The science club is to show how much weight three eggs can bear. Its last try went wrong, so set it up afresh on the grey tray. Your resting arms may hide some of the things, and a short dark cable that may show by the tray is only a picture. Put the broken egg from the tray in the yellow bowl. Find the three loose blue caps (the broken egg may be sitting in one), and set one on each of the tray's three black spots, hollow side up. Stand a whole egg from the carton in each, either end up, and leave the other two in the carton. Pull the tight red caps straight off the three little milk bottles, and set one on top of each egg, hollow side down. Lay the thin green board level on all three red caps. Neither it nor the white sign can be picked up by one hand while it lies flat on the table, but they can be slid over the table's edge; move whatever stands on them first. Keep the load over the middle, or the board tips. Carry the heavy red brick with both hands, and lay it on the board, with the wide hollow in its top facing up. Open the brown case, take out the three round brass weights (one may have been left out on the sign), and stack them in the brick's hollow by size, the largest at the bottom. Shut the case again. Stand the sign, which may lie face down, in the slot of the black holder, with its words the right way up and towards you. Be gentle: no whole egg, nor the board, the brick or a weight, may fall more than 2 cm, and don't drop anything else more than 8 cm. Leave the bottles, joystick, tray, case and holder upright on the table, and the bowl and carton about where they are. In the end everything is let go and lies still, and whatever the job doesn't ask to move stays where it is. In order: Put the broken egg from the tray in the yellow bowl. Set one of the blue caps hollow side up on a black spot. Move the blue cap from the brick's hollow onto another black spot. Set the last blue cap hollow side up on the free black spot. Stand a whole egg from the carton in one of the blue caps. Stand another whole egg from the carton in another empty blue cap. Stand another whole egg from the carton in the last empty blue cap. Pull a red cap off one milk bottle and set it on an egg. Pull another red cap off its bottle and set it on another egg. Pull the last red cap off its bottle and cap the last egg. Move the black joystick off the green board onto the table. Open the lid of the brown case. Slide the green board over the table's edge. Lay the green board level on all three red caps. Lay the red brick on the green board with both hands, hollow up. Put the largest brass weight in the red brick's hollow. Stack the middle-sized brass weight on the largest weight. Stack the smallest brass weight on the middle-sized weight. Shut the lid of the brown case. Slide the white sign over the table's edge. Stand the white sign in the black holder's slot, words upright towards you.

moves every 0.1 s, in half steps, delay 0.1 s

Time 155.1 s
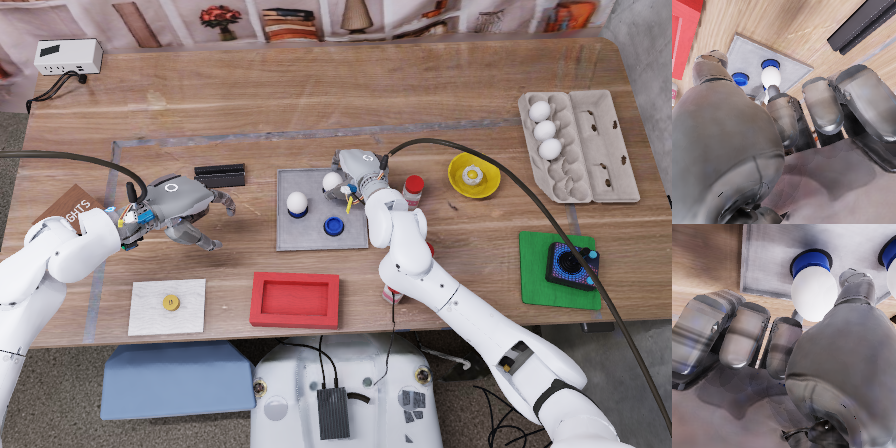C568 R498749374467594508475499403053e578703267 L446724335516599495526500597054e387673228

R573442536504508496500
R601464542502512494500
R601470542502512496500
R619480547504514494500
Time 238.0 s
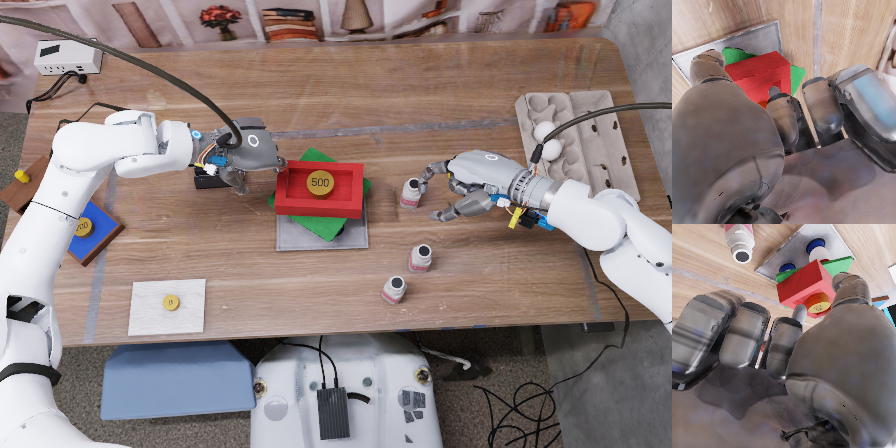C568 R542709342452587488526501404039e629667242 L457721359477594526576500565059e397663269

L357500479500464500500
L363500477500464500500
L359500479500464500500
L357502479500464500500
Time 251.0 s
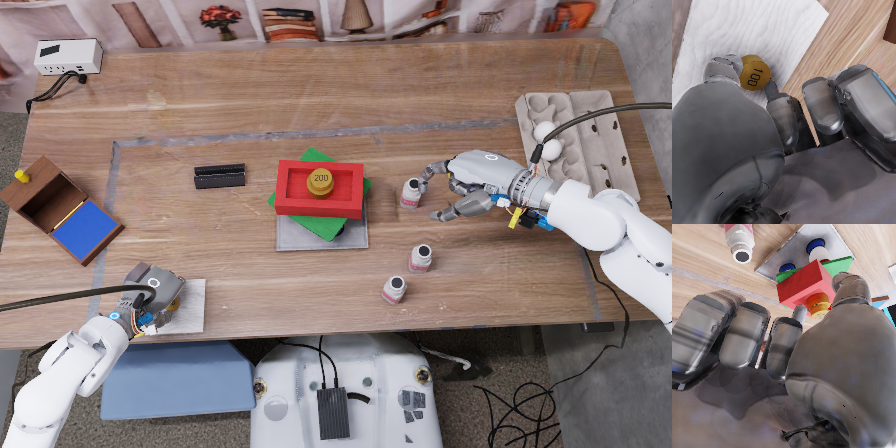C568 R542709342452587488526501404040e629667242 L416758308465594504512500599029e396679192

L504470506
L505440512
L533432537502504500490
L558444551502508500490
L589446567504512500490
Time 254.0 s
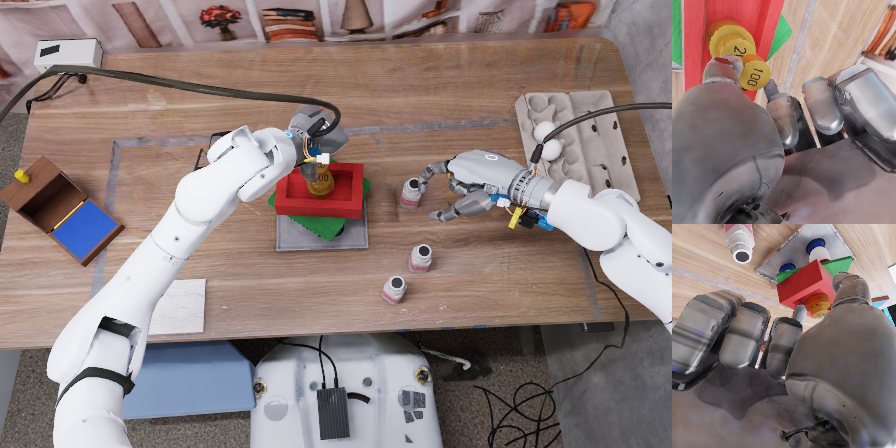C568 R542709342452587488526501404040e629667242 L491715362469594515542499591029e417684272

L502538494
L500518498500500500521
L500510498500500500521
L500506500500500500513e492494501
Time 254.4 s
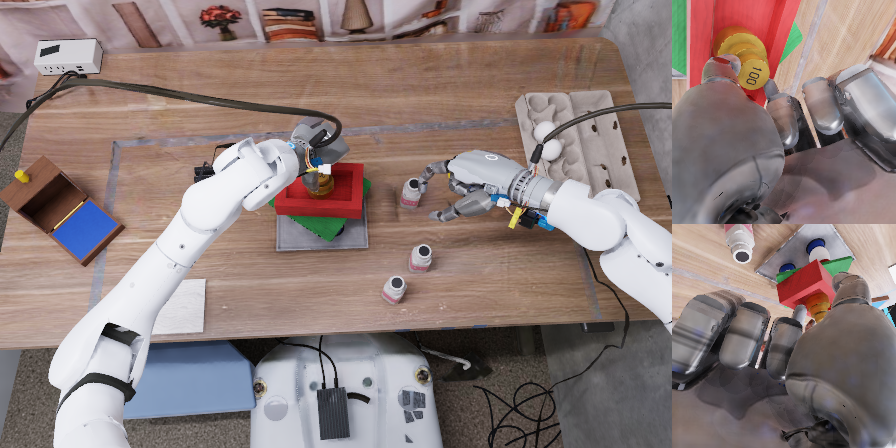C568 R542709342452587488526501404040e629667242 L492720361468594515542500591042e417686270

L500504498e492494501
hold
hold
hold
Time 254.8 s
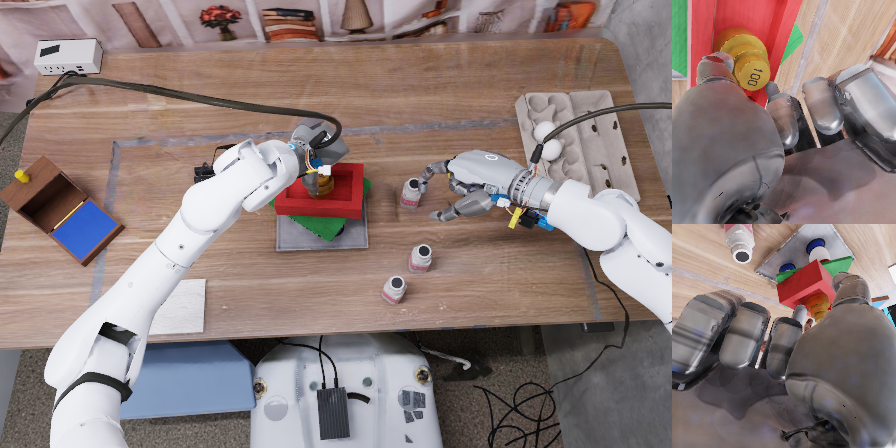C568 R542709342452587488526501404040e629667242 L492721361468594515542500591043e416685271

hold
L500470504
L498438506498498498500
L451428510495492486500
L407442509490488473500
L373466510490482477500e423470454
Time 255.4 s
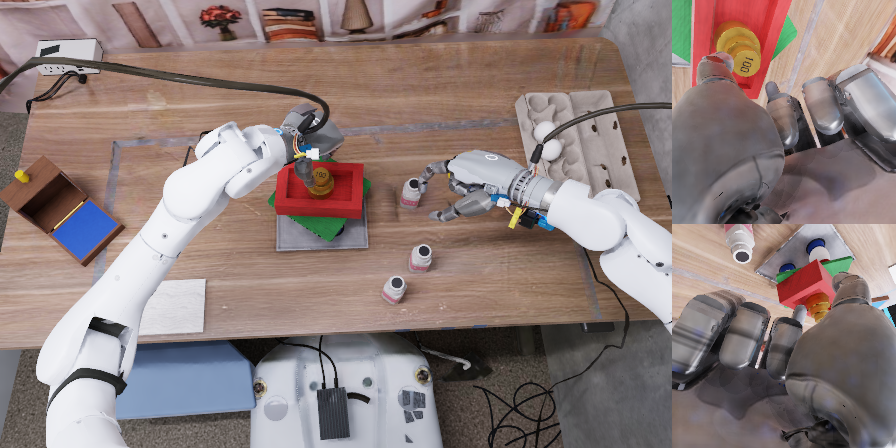C568 R542709342452587488526501404040e629667242 L487711361475596510541501591043e413682271

L377478506491482483500e431470453
L367488502495482492500
L354492501496482496500
L346498500498480504500
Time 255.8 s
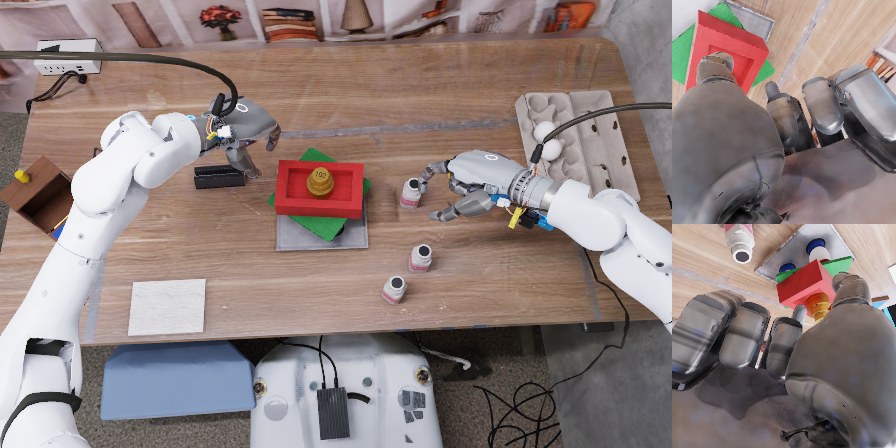C568 R542709342452587488526501404040e629667242 L462706361485599502530502595043e399676262

L344500500501478508500
L354502499501480508500
L356504497499482510500
L360504497499482510500
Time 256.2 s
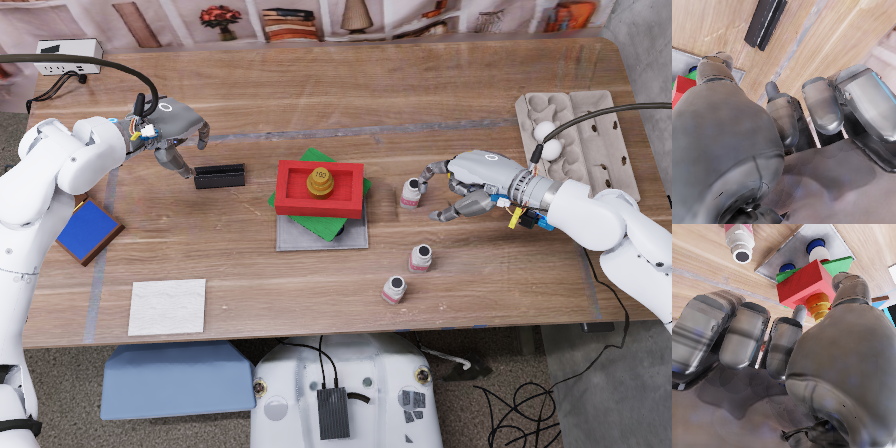C568 R542709342452587488526501404040e629667242 L429705361479598500516503599043e390669251

L360502497501482510500
L360504497501482508500
L358504497499482510500
L356506497499482510505
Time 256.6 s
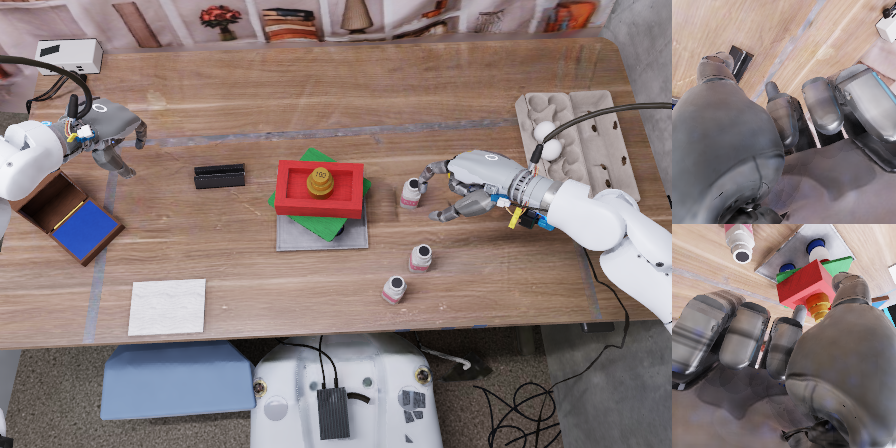C568 R542709342452587488526501404040e629667242 L401706361472596498503503600043e385663246

L358502499501482510505
L358504499501482512500
L362508497501482514500
L366522498498484522500
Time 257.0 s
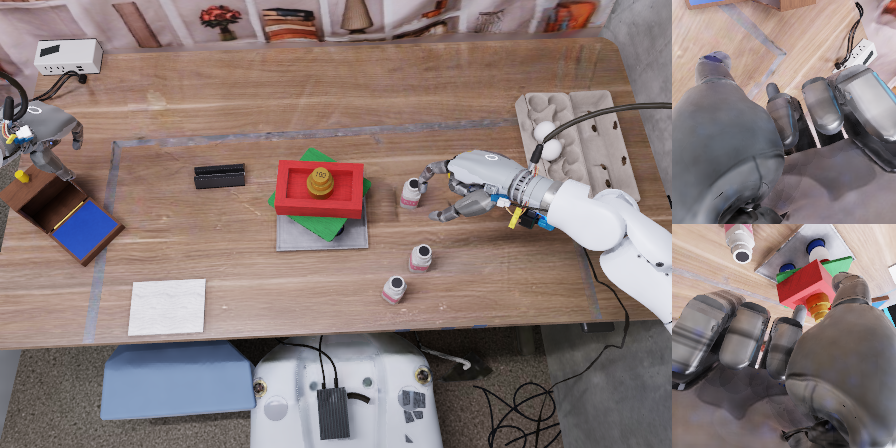C568 R542709342452587488526501404040e629667242 L377706361466594495493502600047e384659245

L370532498496484528500
L380546497496484532500e507512517
L386554499495486536500e511520515
L416554499496490530500
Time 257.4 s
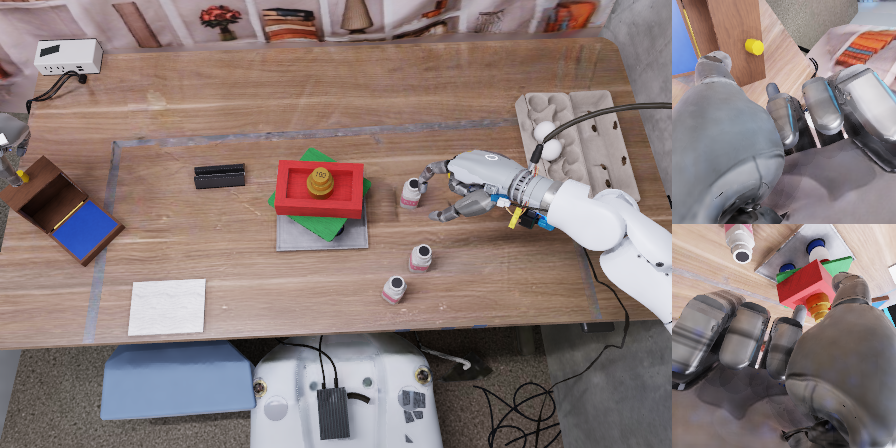C568 R542709342452587488526501404040e629667242 L350713361447584489481501598047e384658247

L434548499496492526500
L468526499497496514500
L494512498
hold
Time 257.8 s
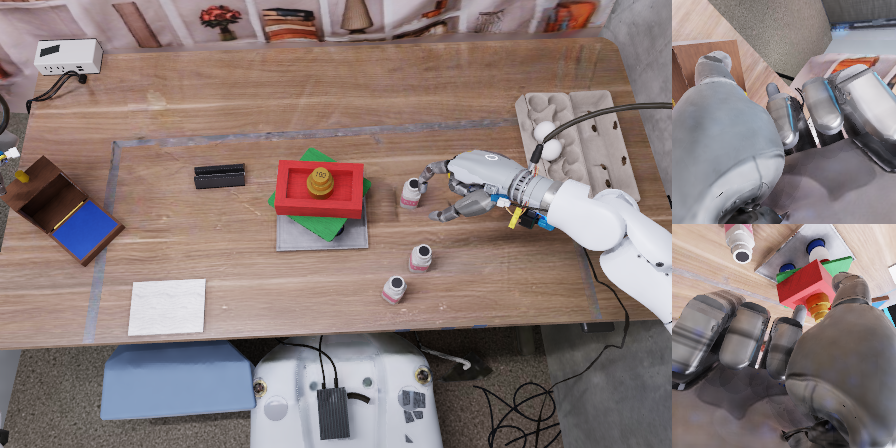C568 R542709342452587488526501404040e629667242 L339721361436575484476501597047e386661249

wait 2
L504528498
L508554497
L521550486
L528530476
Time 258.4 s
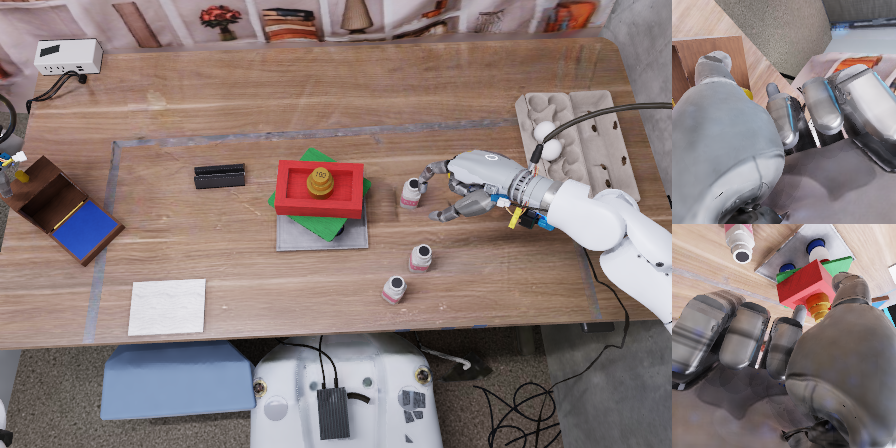C568 R542709342452587488526501404040e629667242 L341727360436575484476500597047e386663247

L541498467
L549484458
L562486447
L571492441
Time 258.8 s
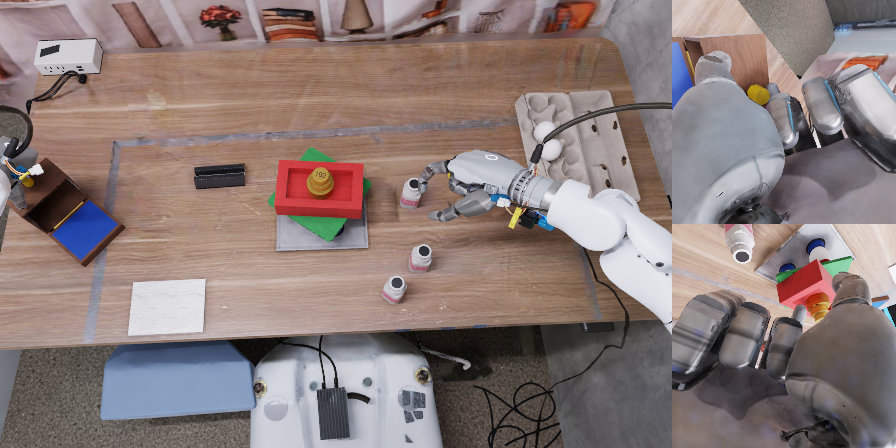C568 R542709342452587488526501404040e629667242 L350724353436575484476500597047e384664238

L575504438e501520432
L577514438e509538437
L575530440
L571538441
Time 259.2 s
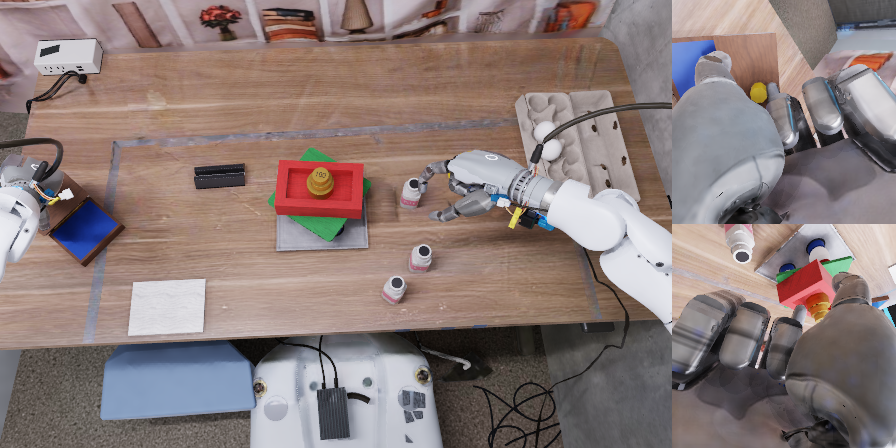C568 R542709342452587488526501404040e629667242 L362724343436575484476500597047e384666227

L568552445
L564562447
L552564456e519536463
L541560463e518534471
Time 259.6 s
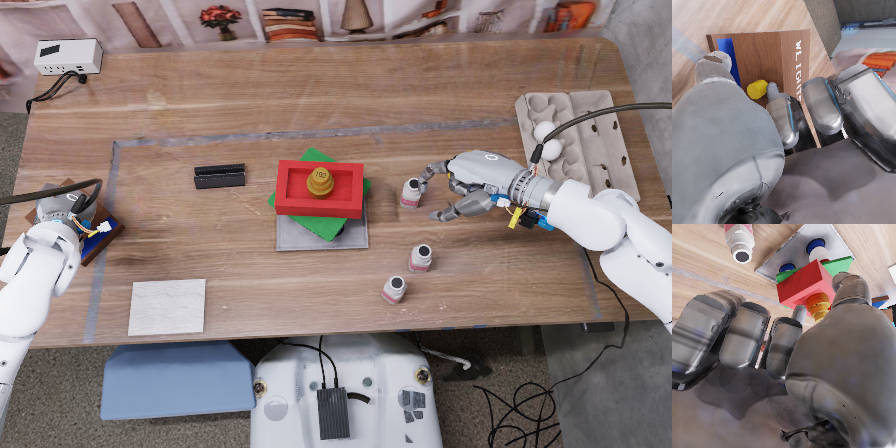C568 R542709342452587488526501404040e629667242 L375733334435575484476500597047e386671218

L528550474
L522542482
L513530489
L509524493
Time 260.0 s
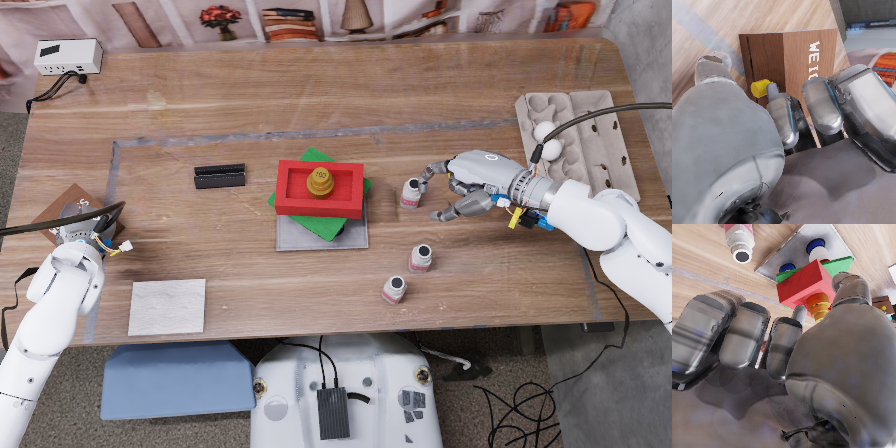C568 R542709342452587488526501404040e629667242 L380742330436575484476500597047e389676214

L511486491
L515458485
L527456484499502488500
L537472485498504476500
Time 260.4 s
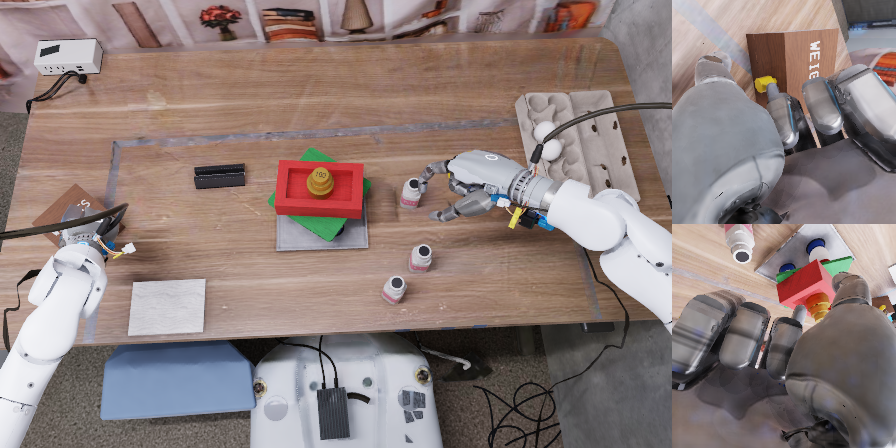C568 R542709342452587488526501404040e629667242 L384737327439577484477502597047e389675213

L546504480493504463500
L550522480491504455500
L550532480492504451500
L552534480494504451500
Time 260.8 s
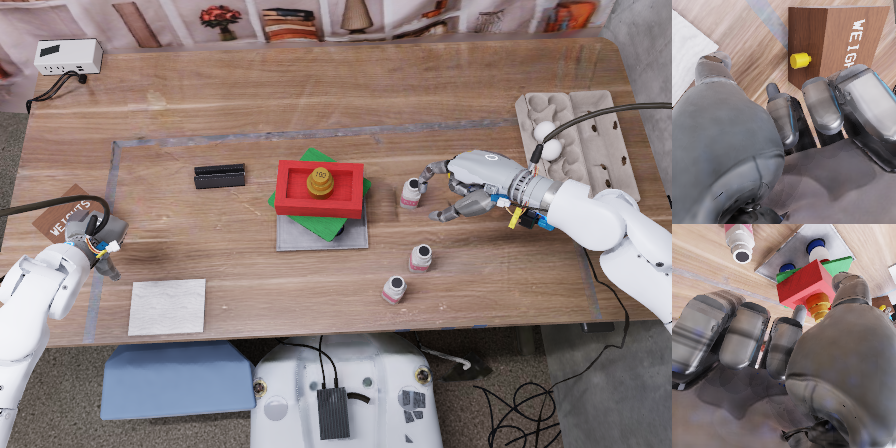C568 R542709342452587488526501404040e629667242 L396740323465592481484514598047e389676211

L558536478492504447500
L564540477490506443500
L550536480492504451500
L539534483493502461500
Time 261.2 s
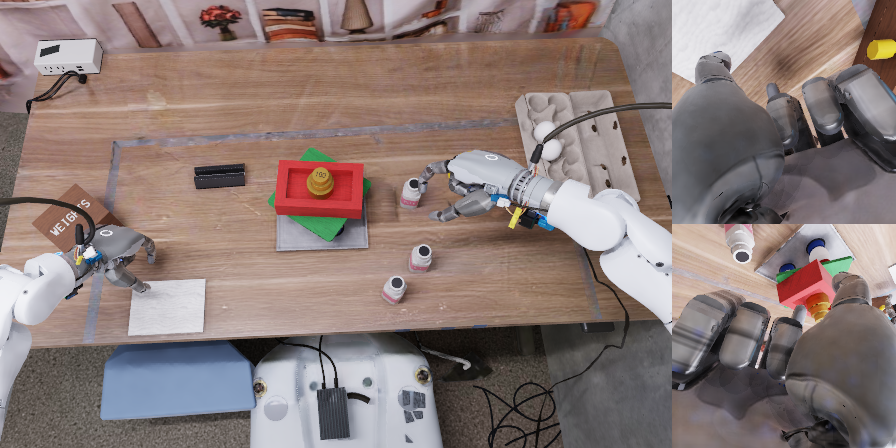C568 R542709342452587488526501404040e629667242 L409746318501597476495524597048e391679212

L521520492496500480500
L504508498498500494500
hold
hold
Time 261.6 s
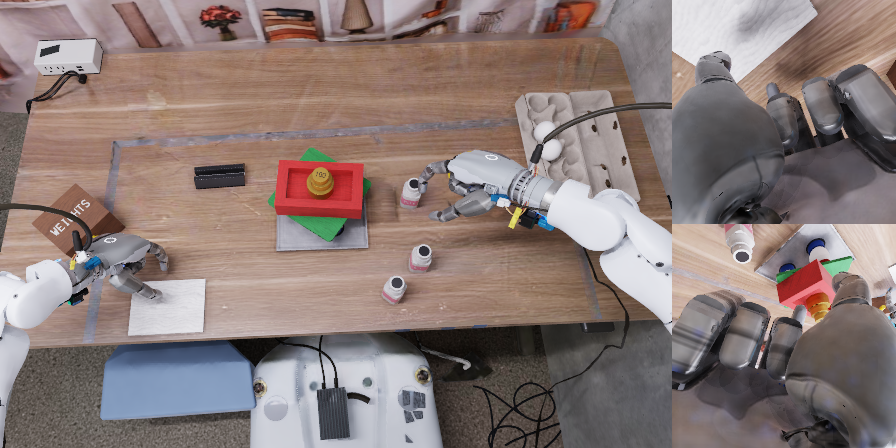C568 R542709342452587488526501404040e629667242 L412749317509596474498526597048e392681213

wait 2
L500524498
L500546496
L502552494
L502542496
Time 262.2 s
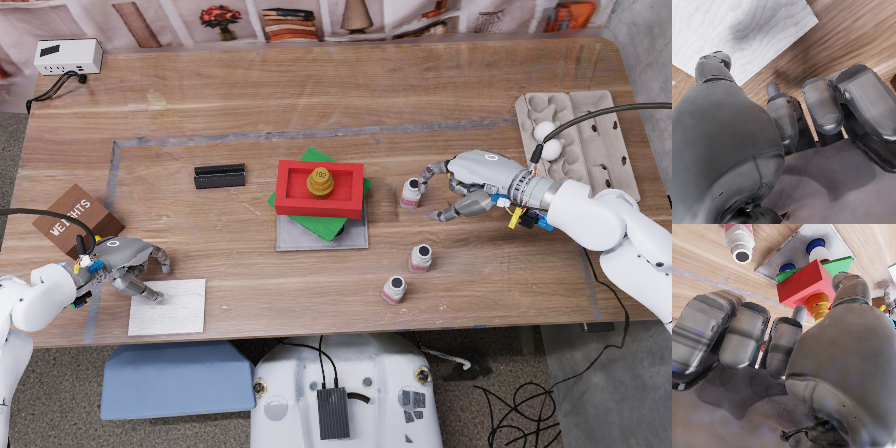C568 R542709342452587488526501404040e629667242 L411754317509596475498526597048e392681213

L502522478
L503508458
L503504442
L501504438
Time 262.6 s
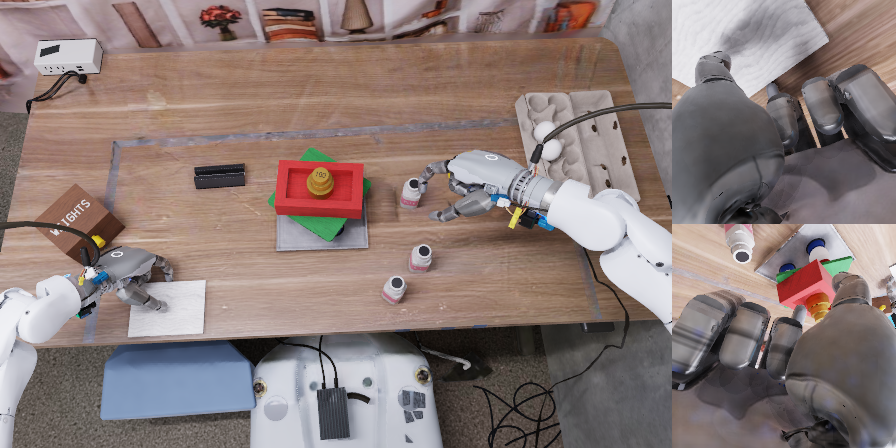C568 R542709342452587488526501404040e629667242 L412757313510596475498525597048e393682210

L501506438
L501508440
L499490460
L500470480
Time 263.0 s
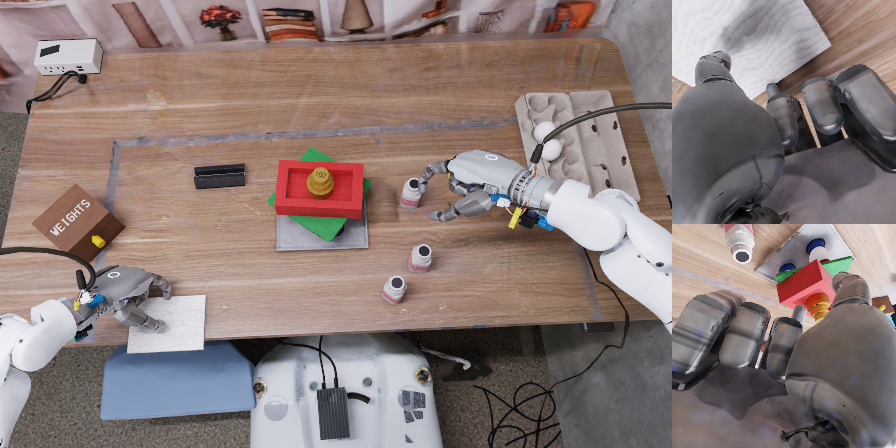C568 R542709342452587488526501404040e629667242 L413756303510596475498525597048e394680200

L499460488502482476500
L497464484504464452500
L487486465500458448500
L487490459500462452500
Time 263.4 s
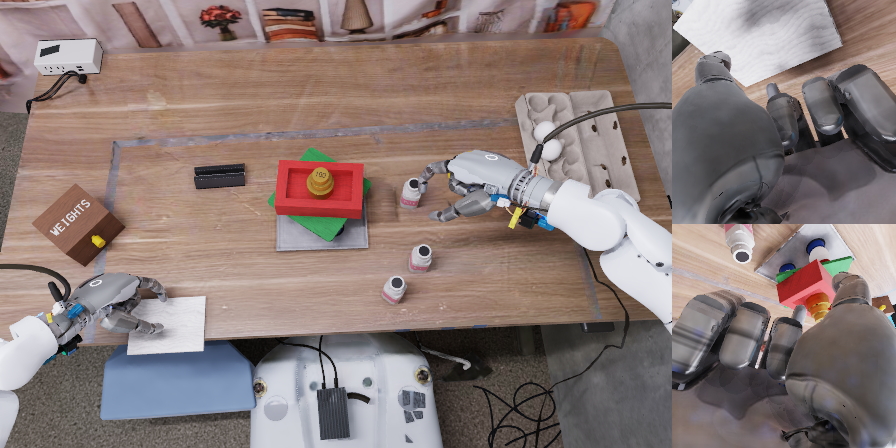C568 R542709342452587488526501404040e629667242 L413748299539590481487526596048e398682193

L491494455499462456500
L492498451497460456500
L494502445493458455500
L492506443491458457500
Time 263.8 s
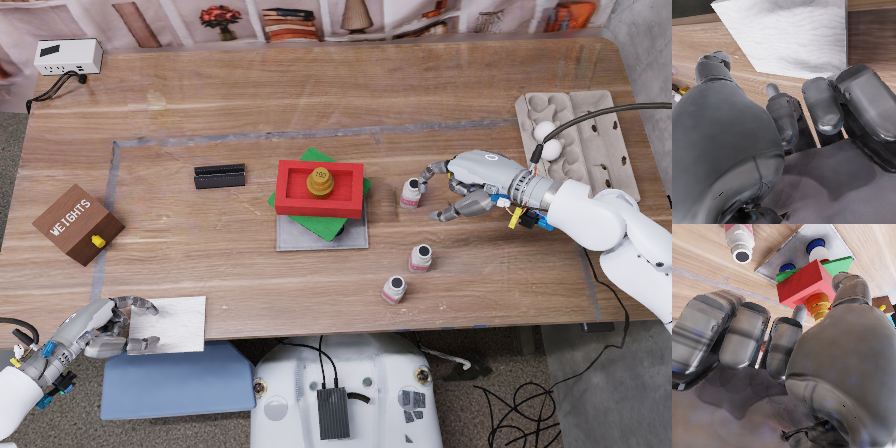C568 R542709342452587488526501404040e629667242 L413746293567574494473532591048e406684183

L496510444489458459500
L496510444487458459500
L498512444483458459500e547480439
L498514446481460460500e547474441
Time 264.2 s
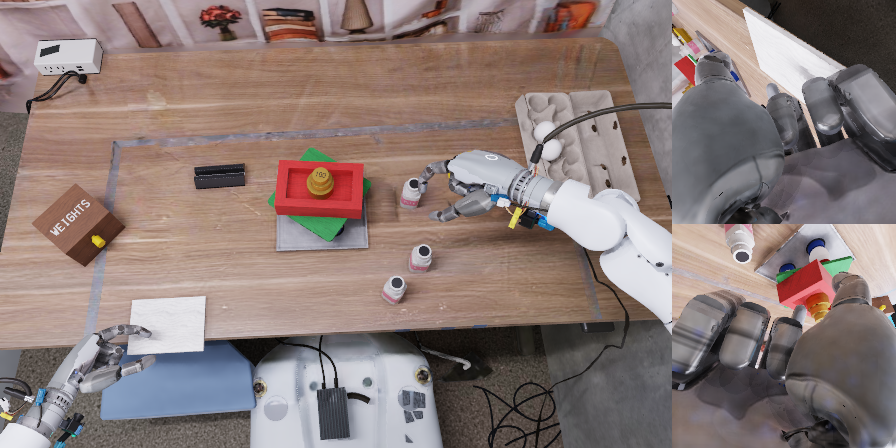C568 R542709342452587488526501404040e629667242 L411746283585551513459548577048e417684171

L502518448479460462496
L504520452477460462500
L503520460477462462500
L503522466477464464500
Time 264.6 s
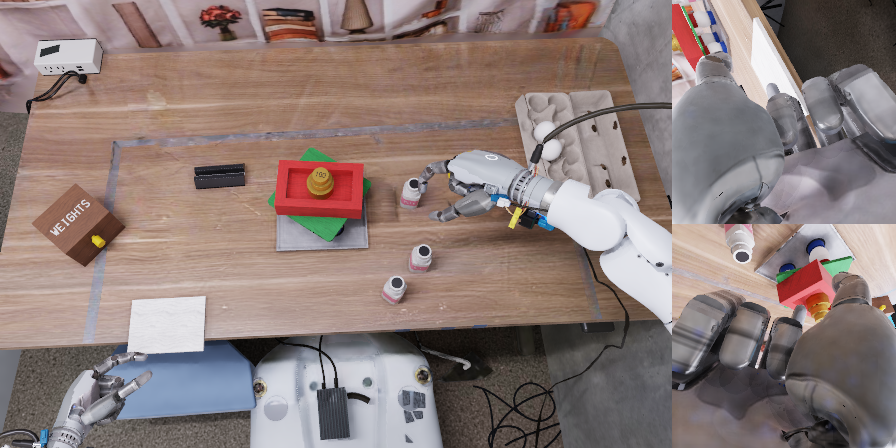C568 R542709342452587488526501404040e629667242 L410749274589527536456573553046e427679161

L502526478475466466500
L503528486473468466500
L504526500469468463500
L502526506467466461500
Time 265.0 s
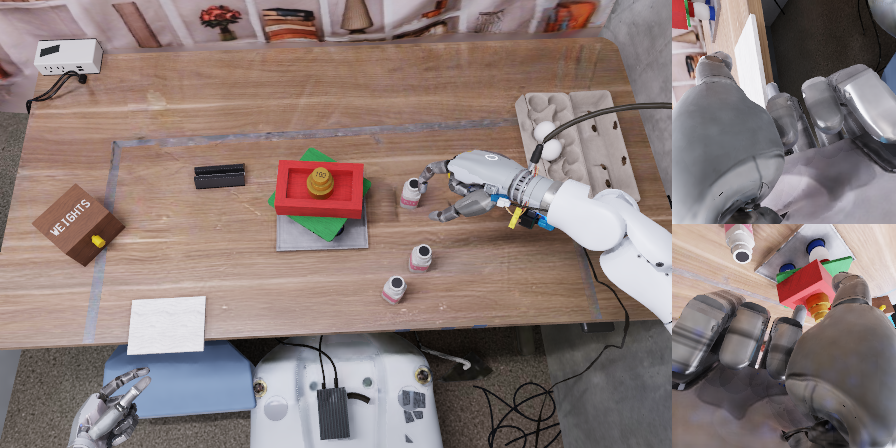C568 R542709342452587488526501404040e629667242 L410754272584514552465589531046e432677157

L499522516467466461500
L498520522465466459500
L498510530471472466500
L494504530478478474500
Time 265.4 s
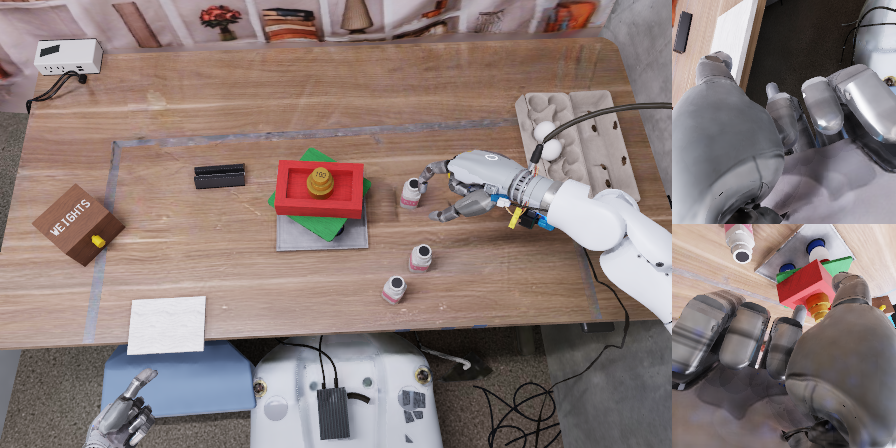C568 R542709342452587488526501404040e629667242 L410760275572506570490599501046e433679159

L492498519489488489500e495520518
L493496510e494504506
hold
L500502496
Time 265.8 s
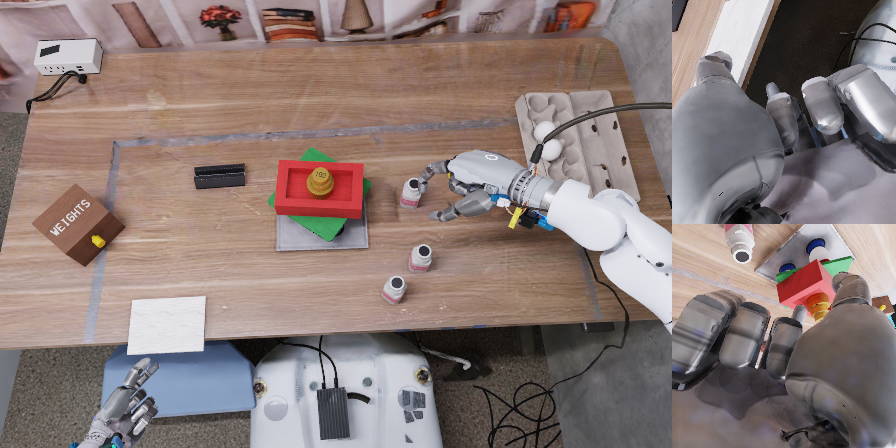C568 R542709342452587488526501404040e629667242 L409760278567506574498600494046e432683162

L500502496
L500502496
L500502496
L500502496
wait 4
L513500517500500498494
L525502536500498498494
L538498551502500498486
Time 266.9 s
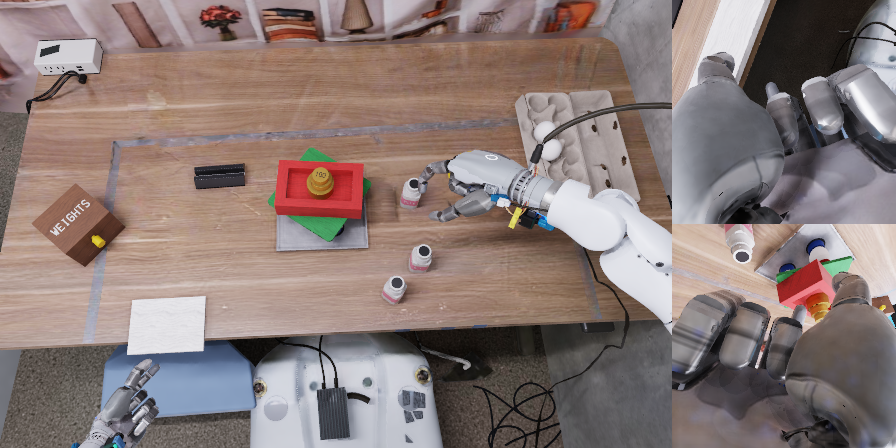C568 R542709342452587488526501404040e629667242 L410761279566507575498600492041e433684163

L542498553502500498489
L535498543502500498488
L527496534502500498493
L514496521502500500479
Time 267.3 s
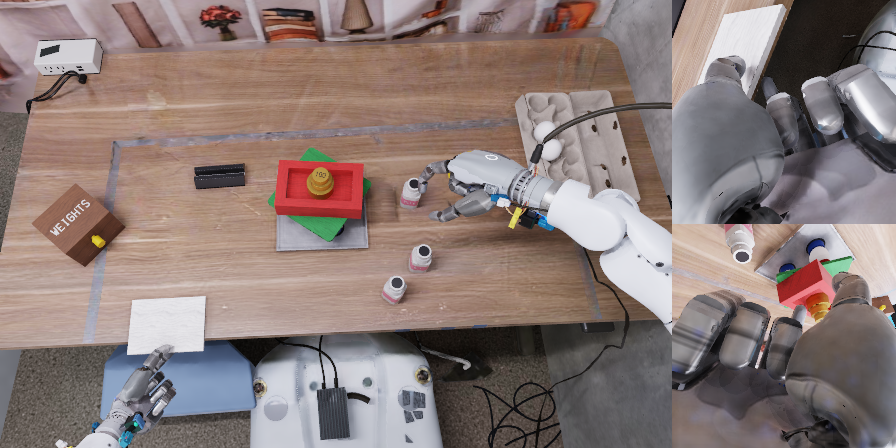C568 R542709342452587488526501404040e629667242 L417761288566507575498600493019e436689166

L511496513502502500483
L504498506
L502496506
L500496506
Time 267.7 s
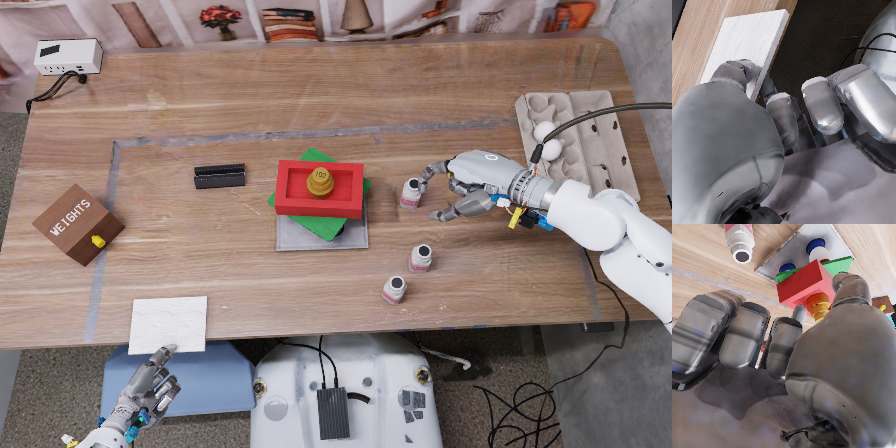C568 R542709342452587488526501404040e629667242 L418761289566507575498600493004e436690167

L500496506
L500496506
L500498504
L500498504
L500498504
L502498504
L502498504
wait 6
L500474500
L502450502
L498462500
